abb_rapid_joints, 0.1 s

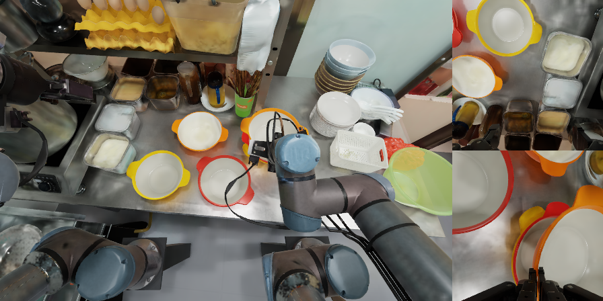R joints 97 -116 143 -141 -98 109, 350 -165 185, 43 -10 -90, 88 -20 44, 4. L joints 72 -125 112 -103 -82 -15, 380 362 426, 48 -1 -88, 0 100 -1, 87. Camera 74 3 769, 44 -1 -90, -1 -100 0
T_ROB_R: MoveAbsJ [97.2,-116.1,142.5,-141.2,-98.2,108.7], vmax, fine, tool0;
T_ROB_R: g_MoveTo 4.1;
T_ROB_L: MoveAbsJ [72.3,-125.4,111.7,-103.5,-81.9,-15.4], vmax, fine, tool0;
T_ROB_L: g_MoveTo 87.0;

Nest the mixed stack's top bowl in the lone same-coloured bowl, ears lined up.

T_ROB_R: MoveAbsJ [99.0,-115.1,141.6,-141.4,-98.9,110.3], vmax, fine, tool0;
T_ROB_R: g_MoveTo 0.2;
